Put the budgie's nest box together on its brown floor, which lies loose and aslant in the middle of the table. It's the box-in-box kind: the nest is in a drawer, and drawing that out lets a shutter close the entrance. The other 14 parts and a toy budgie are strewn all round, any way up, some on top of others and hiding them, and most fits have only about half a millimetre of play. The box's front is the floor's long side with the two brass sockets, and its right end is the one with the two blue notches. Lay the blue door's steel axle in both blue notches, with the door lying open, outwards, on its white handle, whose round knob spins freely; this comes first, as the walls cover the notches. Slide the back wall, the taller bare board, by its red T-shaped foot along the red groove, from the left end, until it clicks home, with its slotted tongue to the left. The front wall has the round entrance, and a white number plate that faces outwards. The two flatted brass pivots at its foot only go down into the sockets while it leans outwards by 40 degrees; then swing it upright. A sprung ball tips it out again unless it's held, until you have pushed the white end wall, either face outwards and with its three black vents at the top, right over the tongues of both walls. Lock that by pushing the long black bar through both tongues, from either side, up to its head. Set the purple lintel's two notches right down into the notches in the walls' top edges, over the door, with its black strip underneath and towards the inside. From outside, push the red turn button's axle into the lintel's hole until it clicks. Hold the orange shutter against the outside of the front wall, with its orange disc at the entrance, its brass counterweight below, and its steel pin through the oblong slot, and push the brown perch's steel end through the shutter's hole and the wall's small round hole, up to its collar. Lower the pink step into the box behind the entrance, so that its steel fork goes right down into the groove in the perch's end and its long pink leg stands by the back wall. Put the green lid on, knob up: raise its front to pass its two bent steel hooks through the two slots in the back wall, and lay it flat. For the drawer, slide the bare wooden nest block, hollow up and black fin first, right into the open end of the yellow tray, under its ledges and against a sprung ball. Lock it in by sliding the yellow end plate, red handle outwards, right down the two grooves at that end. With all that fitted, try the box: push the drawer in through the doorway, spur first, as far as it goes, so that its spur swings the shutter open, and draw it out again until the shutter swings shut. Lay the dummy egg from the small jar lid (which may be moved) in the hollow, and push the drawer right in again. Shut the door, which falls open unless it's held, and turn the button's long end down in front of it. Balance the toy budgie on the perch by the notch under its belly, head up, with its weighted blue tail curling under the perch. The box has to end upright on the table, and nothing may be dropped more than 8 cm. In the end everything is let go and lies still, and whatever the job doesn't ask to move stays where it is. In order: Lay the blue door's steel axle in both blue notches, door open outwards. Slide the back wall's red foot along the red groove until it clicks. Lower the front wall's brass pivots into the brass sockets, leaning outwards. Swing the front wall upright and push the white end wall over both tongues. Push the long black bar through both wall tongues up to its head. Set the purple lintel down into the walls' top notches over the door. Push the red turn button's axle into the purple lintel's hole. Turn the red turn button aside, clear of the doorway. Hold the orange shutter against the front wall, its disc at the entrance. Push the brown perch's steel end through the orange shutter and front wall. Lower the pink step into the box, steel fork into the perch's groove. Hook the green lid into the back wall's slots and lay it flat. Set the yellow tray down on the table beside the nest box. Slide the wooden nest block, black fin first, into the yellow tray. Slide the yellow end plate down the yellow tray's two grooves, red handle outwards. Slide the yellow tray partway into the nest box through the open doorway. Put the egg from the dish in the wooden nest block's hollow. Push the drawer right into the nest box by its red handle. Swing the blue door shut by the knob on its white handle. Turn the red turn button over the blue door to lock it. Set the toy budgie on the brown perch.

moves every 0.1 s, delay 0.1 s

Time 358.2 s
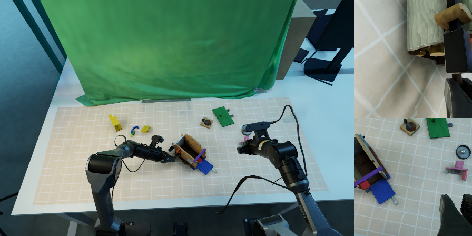C556 R568694348488582556597498524016 L493748355581558503553429454008

hold
hold
hold
hold
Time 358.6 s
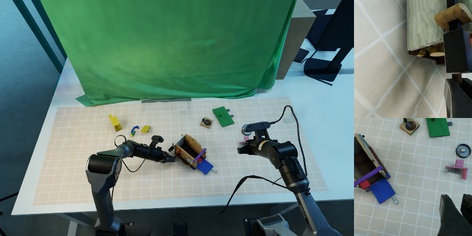C556 R568694348488582556597499523016 L493748355581558503553429454008

hold
L500500500500500499519
L500500500500500499519
L500500499500500499514
hold
L500499498
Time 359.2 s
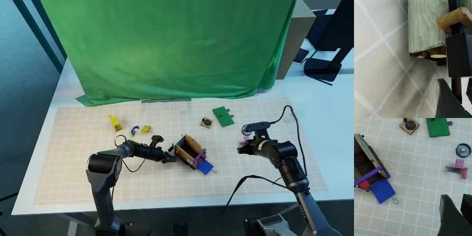C556 R568694348488582556597499523016 L494749355581558504553429454026

L500499498
L500499498
L500499498
L500500498
L500500498
L500500498
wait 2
